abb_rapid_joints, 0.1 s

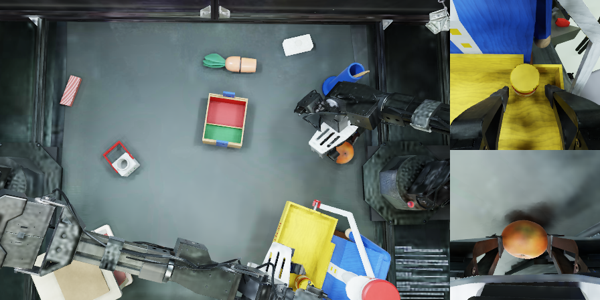R joints -37 5 44 7 70 8, 81 -315 26, -38 -32 -87, 65 -76 0, 47. L joints -17 36 -23 0 28 -2, -207 -170 129, -23 -70 -67, -95 30 2, 43. Camera -7 3 835, 11 -4 -99, -1 -100 4
T_ROB_R: MoveAbsJ [-37.0,5.4,44.0,7.4,69.8,8.2], vmax, fine, tool0;
T_ROB_R: g_MoveTo 46.5;
T_ROB_L: MoveAbsJ [-17.3,36.0,-23.2,-0.2,28.4,-1.5], vmax, fine, tool0;
T_ROB_L: g_MoveTo 43.0;

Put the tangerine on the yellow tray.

T_ROB_R: MoveAbsJ [-37.1,4.4,43.6,7.3,71.1,8.3], vmax, fine, tool0;
T_ROB_R: g_MoveTo 40.5;
T_ROB_L: MoveAbsJ [-17.3,35.8,-23.5,-0.3,28.8,-1.4], vmax, fine, tool0;
T_ROB_L: g_MoveTo 43.7;
